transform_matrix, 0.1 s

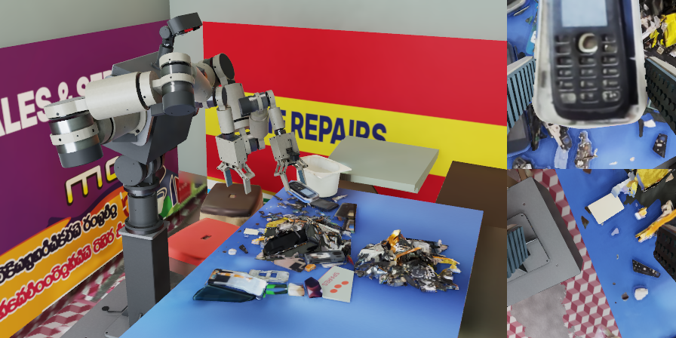R 309 -51 154, 9 19 -98, 90 -43 0, 75. L 436 152 104, 38 -24 -89, -55 -84 -1, 64. Camera 932 -1612 833, -32 88 -34, 94 35 0
right matrix: 0.417 0.904 0.089 0.309 0.884 -0.427 0.190 -0.051 0.210 -0.001 -0.978 0.154; gripper: 0.075
left matrix: 0.746 -0.547 0.380 0.436 -0.493 -0.837 -0.238 0.152 0.449 -0.010 -0.894 0.104; gripper: 0.064

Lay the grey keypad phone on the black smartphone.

right matrix: 0.417 0.905 0.089 0.309 0.884 -0.426 0.191 -0.051 0.211 -0.001 -0.978 0.155; gripper: 0.076
left matrix: 0.758 -0.525 0.386 0.437 -0.473 -0.851 -0.229 0.153 0.449 -0.009 -0.894 0.103; gripper: 0.049
